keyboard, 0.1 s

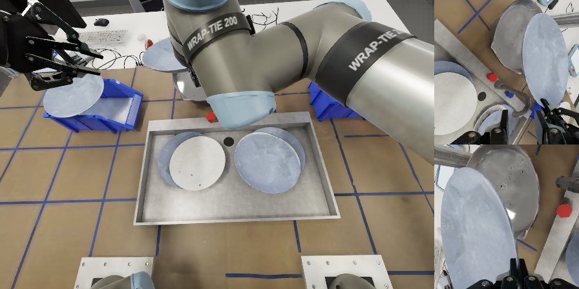R -85 326 369, -21 83 52, 28 56 -78, 5. L -259 231 288, 50 75 44, 49 -66 56, 30. Camera 687, -5 91 41, 100 6 0

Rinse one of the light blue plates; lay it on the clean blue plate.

R> d1 f18 w19 k3 l1 x5
